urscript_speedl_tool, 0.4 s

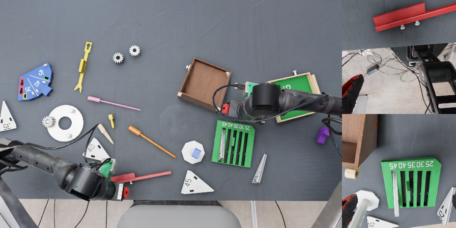R 207 836 85, -1 100 -5, 98 0 -21, 98. L -194 838 -150, 7 97 -25, 99 -9 -6, 98. Camera 995, -1 99 11, 100 1 0

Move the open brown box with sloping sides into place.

speedl(in_tool([0.014, -0.005, -0.004, 0.02, 0.01, 0.03]), a=5) # right
rq_move(1) # right
speedl(in_tool([0.000, 0.000, 0.000, 0.00, 0.00, 0.00]), a=5) # left
rq_move(0) # left
